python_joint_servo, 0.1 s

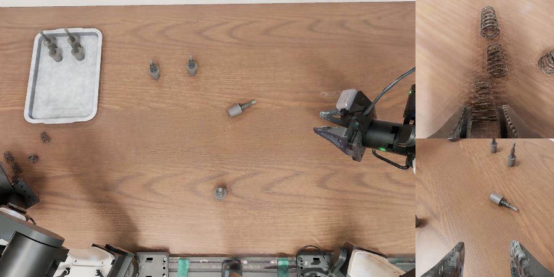R joints -16 77 57 -52 -58 -67, 289 -185 209, 39 77 -51, 88 -47 -3, 36. L joints 67 97 33 11 24 27, 196 546 20, 58 35 -73, 52 -86 0, 18. Camera 28 39 888, 32 2 -95, 0 -100 -2
right.servo_j([-0.272, 1.342, 0.993, -0.907, -1.014, -1.165])
right.gripper.move(0.036)
left.servo_j([1.166, 1.693, 0.576, 0.194, 0.415, 0.479])
left.gripper.move(0.018)

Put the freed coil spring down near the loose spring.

right.servo_j([-0.270, 1.336, 0.997, -0.914, -1.018, -1.169])
left.gripper.move(0.032)
